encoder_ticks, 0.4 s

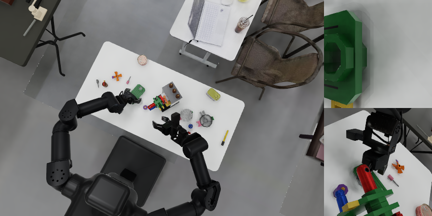R joints -50 -47 54 -103 -91 54 8, 440 -36 238, 13 80 -58, 69 -49 -53, 70. L joints -60 40 -91 -73 -85 -29 -25, 544 211 17, 49 -12 -86, 24 97 0, 102. Camera 423 -72 1383, 9 4 -100, 45 -89 0
1479,1513,2668,880,1011,2666,2142,70,1366,2505,1016,1213,1086,1718,1765,102

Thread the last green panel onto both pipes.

1479,1513,2668,880,1011,2666,2142,70,1368,2491,1014,1239,1082,1717,1780,65
